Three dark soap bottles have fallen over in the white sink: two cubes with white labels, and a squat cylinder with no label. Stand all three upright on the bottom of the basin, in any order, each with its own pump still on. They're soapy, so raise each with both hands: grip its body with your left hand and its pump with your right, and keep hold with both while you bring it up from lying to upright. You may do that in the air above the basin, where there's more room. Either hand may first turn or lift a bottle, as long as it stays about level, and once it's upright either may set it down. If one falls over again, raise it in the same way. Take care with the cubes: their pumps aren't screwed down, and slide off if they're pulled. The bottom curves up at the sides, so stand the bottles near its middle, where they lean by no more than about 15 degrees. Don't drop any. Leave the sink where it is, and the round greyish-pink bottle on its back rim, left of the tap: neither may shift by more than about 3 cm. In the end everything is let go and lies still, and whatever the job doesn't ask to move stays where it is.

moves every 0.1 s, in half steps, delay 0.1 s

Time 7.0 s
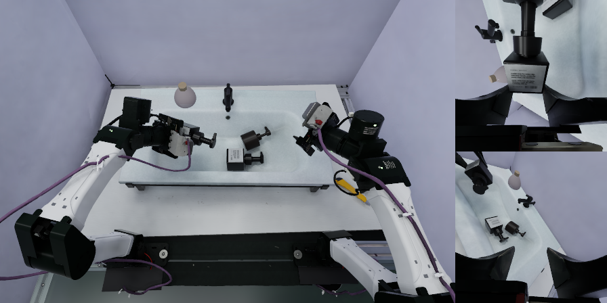C561 R550638348436529571551446567070 L463661360565561546480572434064

R358396405630380475500 L671292443593594424490
R364406394630382480500 L652290422586598425490
R378432401613394489500 L625308419571588432490
R391454411598406496500 L605330423559578443490
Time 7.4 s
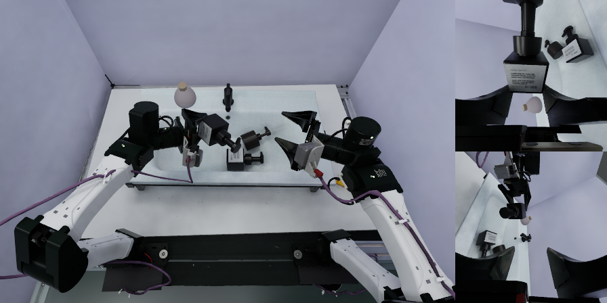C561 R531627336407508535508410543070 L487645355593524529486593467064

R413486437564430499500 L580376443541558458490
R433510460537448500500 L563418463527542473490
R459508477521470500500 L536436478520526480490
R480502483511482501500 L520438486518516485490
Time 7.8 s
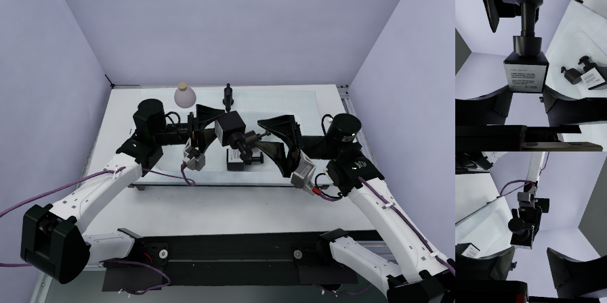C561 R518626329400504502496401516070 L499635348600506505496598480064

R493494485508490501500 L508434488520510486490
R495494488506492500500 L505436491520508486490
R495496491503494500500 L505438493518508487490
R496496493 L505438493518508487490
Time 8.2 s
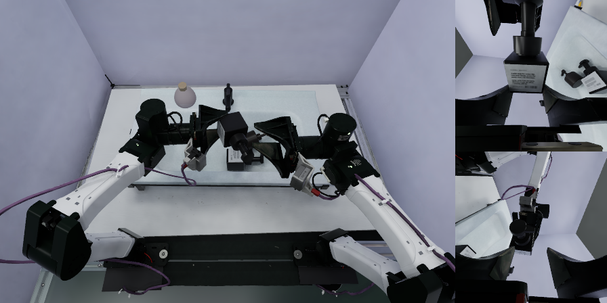C561 R517626328400504498496401512070 L500635347600504502496598480064

R498496494 L503444495519506489490
R496496495 L503452497516504492490
R497496497 L500468500512500493490
L500484503506498498490
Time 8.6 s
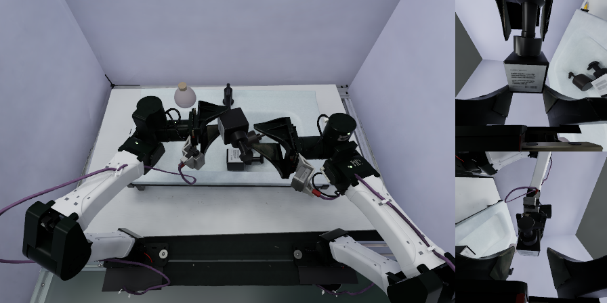C561 R517626327400504496496401511070 L501628346600499499500599487064

L500498503
L498504504
L498506504
L500506503
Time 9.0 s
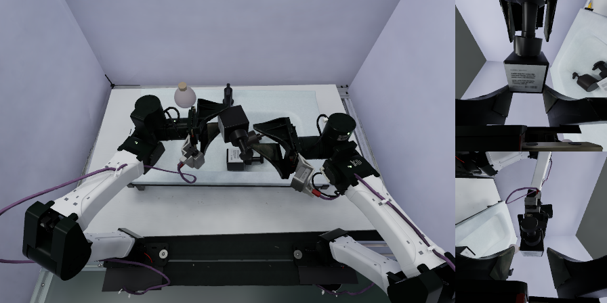C561 R516626327400504496496401511070 L501627346600498498502599489064

L500506503
L500506503
hold
hold
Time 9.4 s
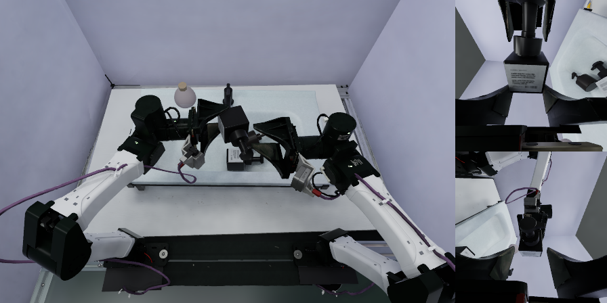C561 R516626327400504496496401511070 L501627346600499499501599488064

hold
hold
hold
hold
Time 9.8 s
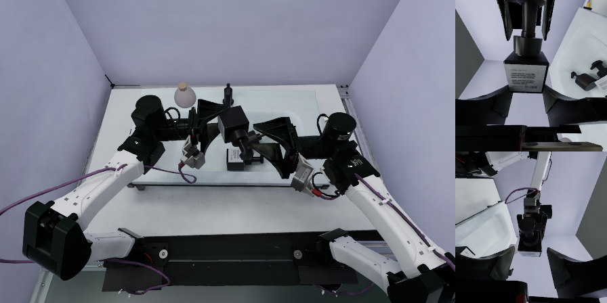C561 R516626327400504496496401511070 L501628346600499499501599488064

R488492507507502505500
R476484512512504511500
R462492514509504511500
R453508516504506507500
R454522510497504503500
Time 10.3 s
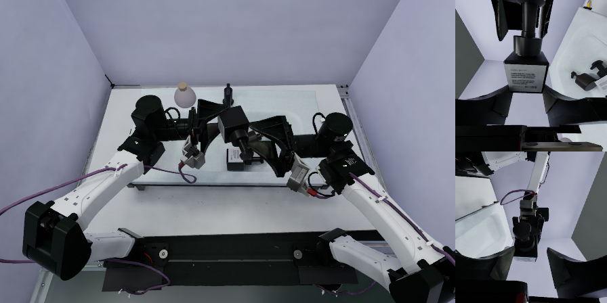C561 R512623326400501494499400506070 L501628346600499499501599488064

R454526504493502501500
R473522505494504500500
R486518509494506500500
R502512512497508500500
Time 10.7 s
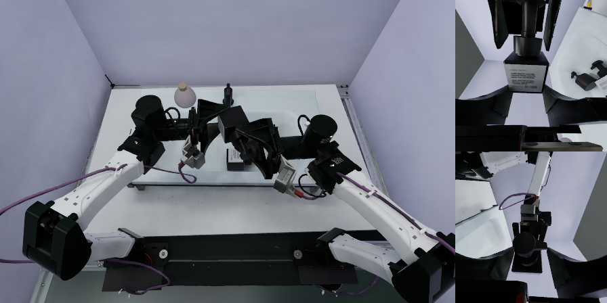C561 R505625326400500491499400507070 L501628346600499499501599488064

R507512512497508500500
R506512510497506500464
R506512510497506500464
R505512509497506500478
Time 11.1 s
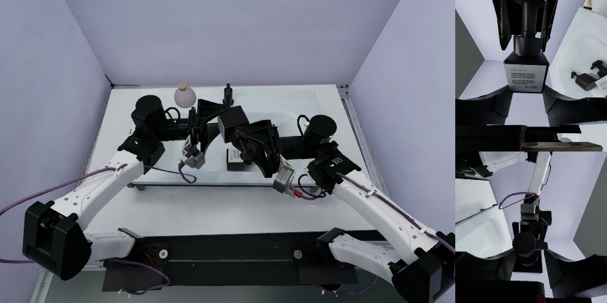C561 R505625326400501492499400508050 L501627346600499499501599489064

R506506508498504501493 L499504498
R506506508498504501493 L499504498
R505508506498504501493 L499504498
R502516506482506494490 L499502496485502494490
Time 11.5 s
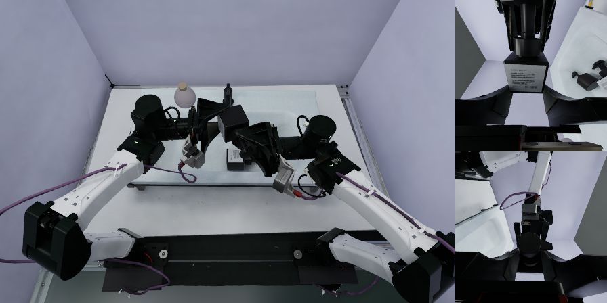C561 R505626326400501492499400508042 L501627346600499499501599489064

R502524506464506488490 L498500494475504489490
R500528506439508480490 L497504490456504482490
R497534505417508473490 L494506487443506475490
R494536505402510467490 L493512482429508471490
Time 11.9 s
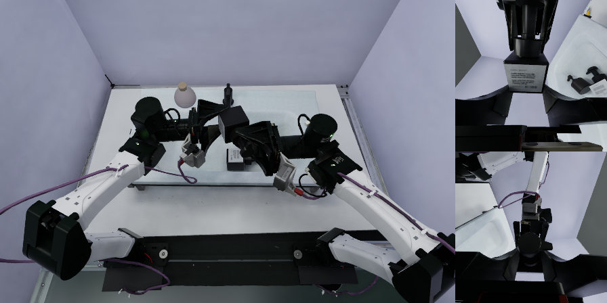C561 R505624326400502493497402517042 L501628346600496500504597476064

R492540506392510465490 L492514481420508470490
R492542506384510461490 L490520479412508470490
R491542505380510462490 L491524476405506467490
R491542508377508462490 L489528475399504467490
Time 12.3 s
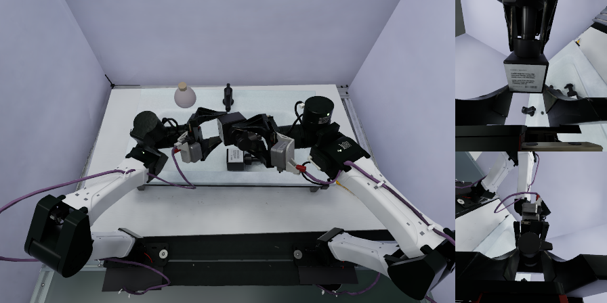C561 R504622327401510492487418555042 L501634344599485502513579440064

R491540505377506462490 L489530475396504467490
R492538506380504465490 L491528476398502468490
R491532505385500469490 L494528477400500471490
R494532508400500474490 L496524480411498475490
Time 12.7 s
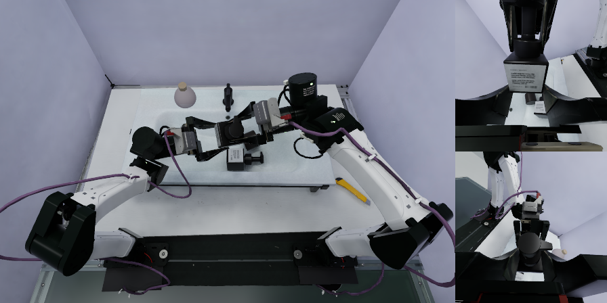C561 R501623332403519488481457588042 L500641340597478510518538409064

R494526508412498480490 L495520481424496478490
R492518509437498487490 L495510481446496482490
R491510511457496492490 L495502481463496487490
R493502504475496495490 L496494485481496490490
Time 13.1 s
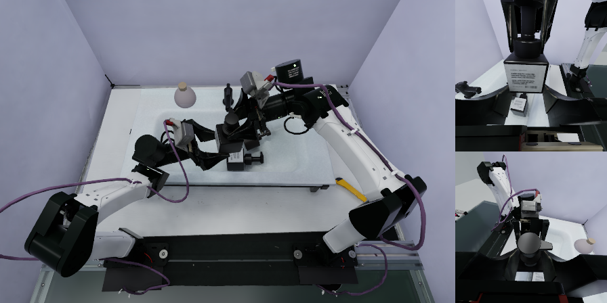C561 R499626337404522482480494598042 L500647338596478519520502402064

R496500498486496499490 L495492488491496492490
R498500494492496499540 L497492487496498493490
R499502493493496501540 L497494490499498493490
R507508489493494495540 L495494491500498494490
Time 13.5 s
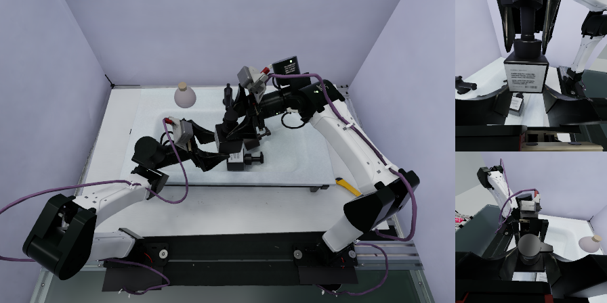C561 R499626338404522481481501598066 L500646337595477521520495402064

R514512486492494491514 L493496495502496496490
R520512486494494487509 L493498498502496496490
R522508489498496486500 L496498501
R525510492504496483500 L497500503
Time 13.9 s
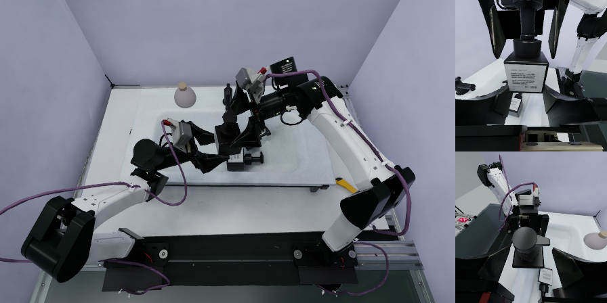C561 R500628337406526479480506598093 L499646335595475521520495402064

R526518494506496479500 L498502504
R521536500509498474500 L500504503
R518552506513498468500 L500504503
R504548502511498473500 L500506503
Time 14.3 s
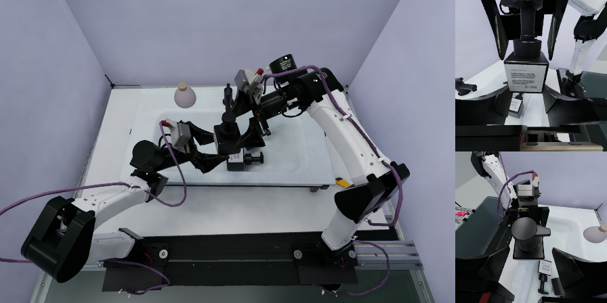C561 R502631338409536480481506598093 L499645336594474522521496402064

R490532498509494482500 L500506503
R484514490506492492500 L500506503
R485500489507492499500 L501504502
R492492491507494502500 L501504502
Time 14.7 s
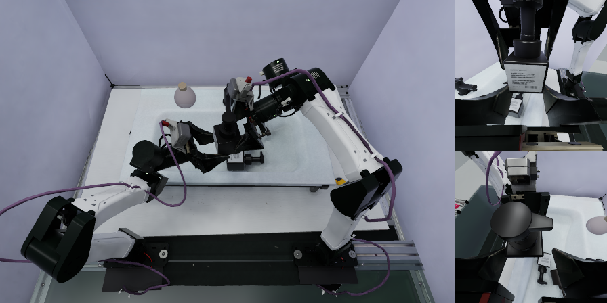C561 R502637339413546482482506598093 L499645336594474522521496402064

R494490492505494503500 L501504502
R492490491505494503500 L501504502
R494488490505494503500 L501504502
R494488490504494505500 L501504502
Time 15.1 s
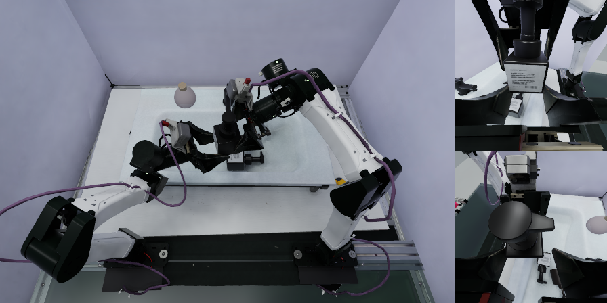C561 R502638339414547482482506598093 L499645336594474522521496402064

R495488491504494505500 L501504502
R498490494
R498490494
R498494494
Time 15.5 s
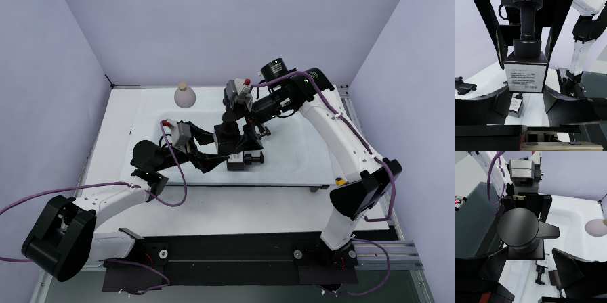C561 R502637339414547481480503598093 L499646336594474522521495402064

R499496493
R498498494
R499498496
hold
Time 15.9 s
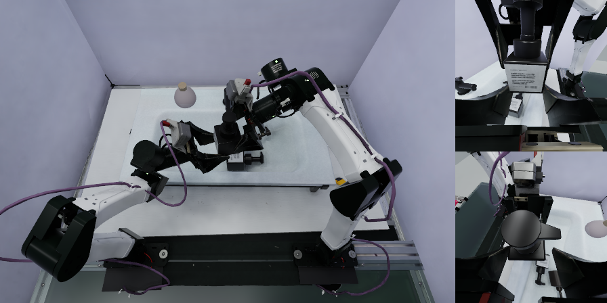C561 R502636338413546481480503598093 L499646336594474522521495402064

hold
hold
hold
hold
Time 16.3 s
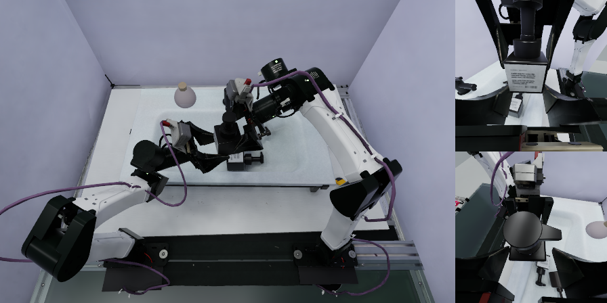C561 R502636338413546480479503598093 L499646336594474522521495402064

R500502497499502498483
R502502493499502498483
R502502493499502498463
R503502495500502500473
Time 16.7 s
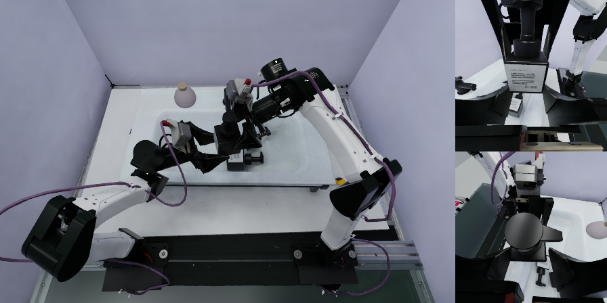C561 R501636337413546480479503598072 L499646336594475522521495402064

R503500497502502499483
R504500499502502499488
R504500499502502499488
R504500499502502499488
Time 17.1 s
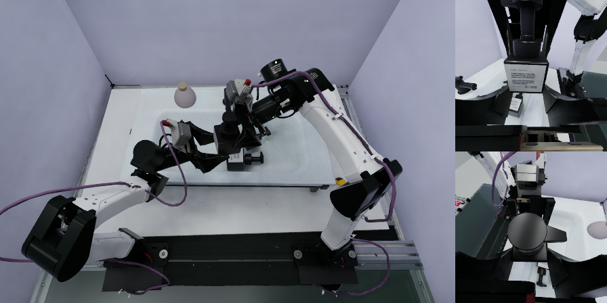C561 R501636337413546479479504598063 L499646336594475522522495403064

R500494497503500503490 L499506498497500503525
R497486497504500505490 L499512498495502504526
R497482497505498506490 L480518485495506504522
R495472497508498509490 L463524474494510505500
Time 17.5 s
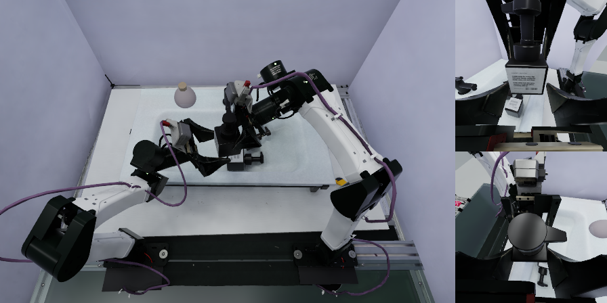C561 R502638337414546479479505598063 L499645336594474522521495402087

R496472498508498509490 L444530471494508505500
R496474498508498509490 L433538470491506505500
R490484529507520499490 L442544486488504510500
R484494558509540489490 L452550501485502513500
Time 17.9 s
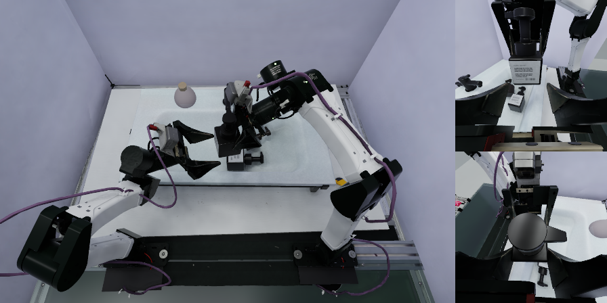C561 R502638337414546479480505598063 L491645334594473521521499402088

R471506600509576482490 L453552531480498522500
R460508633510604481490 L450556552475494529500
R443512647508628494490 L433538588468484530500
R432506656506644508490 L422516612465476527500
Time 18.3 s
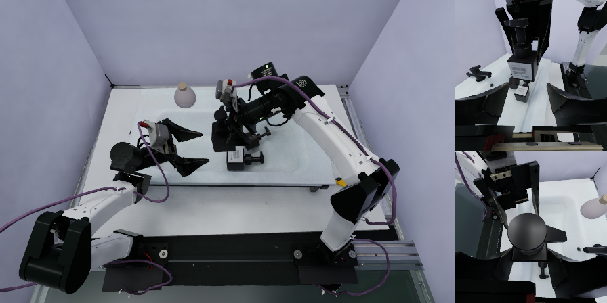C561 R498645346419559503509508599063 L483648339595480526526498403088

R433516650506652523490 L408512627464468525500
R436516645507658536490 L400524633461462525500
R451536640512660542490 L404532619472466529500
R467558635513660544490 L410532607486470533500
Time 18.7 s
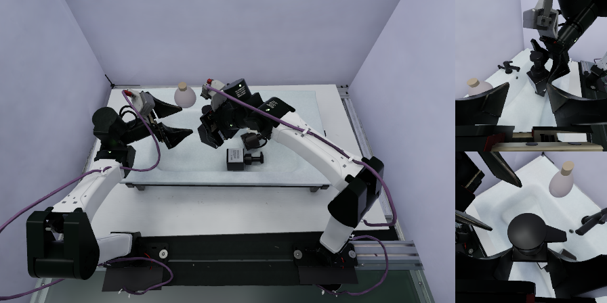C561 R488656357438564545565510575063 L469641360590491543543498410088

R492582619518660537490 L426520586496478529500
R514594603521660532490 L437508571503482526500
R525590583528646524490 L459514542499490517500
R530584566533632517490 L477522519492496509500
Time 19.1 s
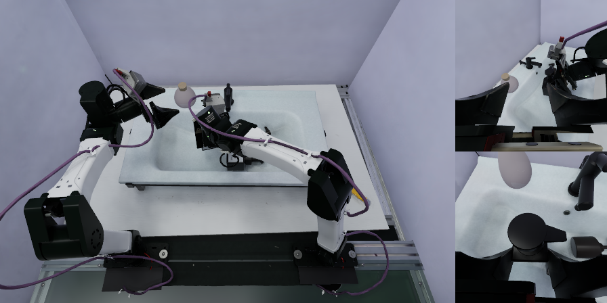C561 R485678366476564573597513520063 L458637375584499554554510417088

R518558558534602513490 L490532503488498505500
R504534554536578514490 L493534501486500502500
R500508550533550511490 L493530501486500502500
R500502544528530505490 L494530500484500500500
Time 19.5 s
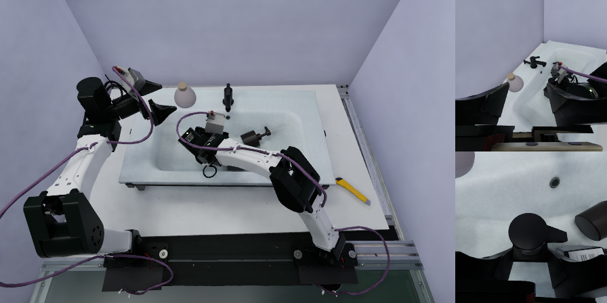C561 R485696368508562578597514479063 L456637376583500556555513418088

R505502537521520500490 L494526500486500499500
R507500533520516499490 L497518500489500499500
R506498532519514497490 L499508498
R507498530517512499490
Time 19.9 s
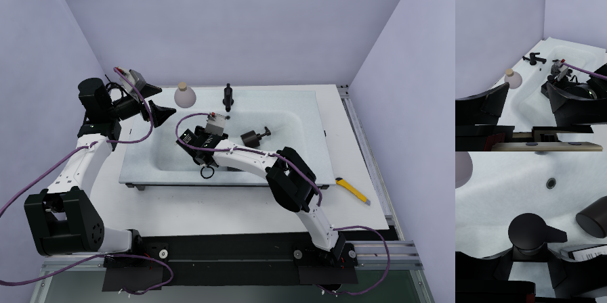C561 R484696370511559580595517475063 L455640376583504556556508417088

R507498530516512497490
R506498529516512497490 L502496499
R506498526516512497490
R508496522512508498490
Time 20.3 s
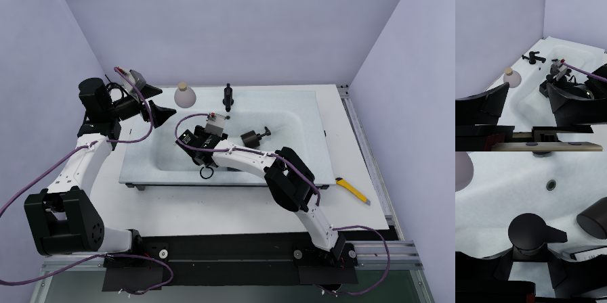C561 R484696371512557582595518473063 L455641376583504556556507417088

R509496514509506498490
R506496510506504498490
R504496505
R504496502
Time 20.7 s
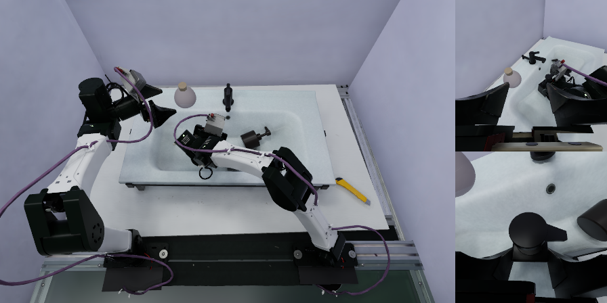C561 R484696373514553583594519472063 L455641376583504556556507417088

R503496500
R504498499
R504498499
R504498499
R504498499
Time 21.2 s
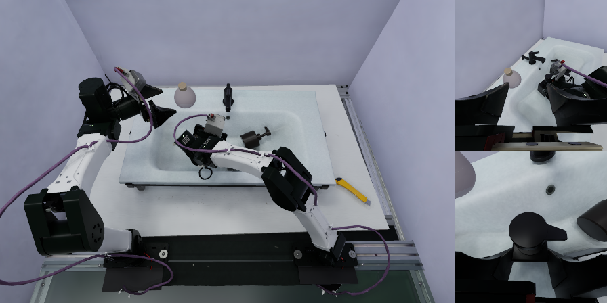C561 R484696373515553584594519472063 L456641376583504556556507417088

R504498499
R503498500
R503498500
R503498500
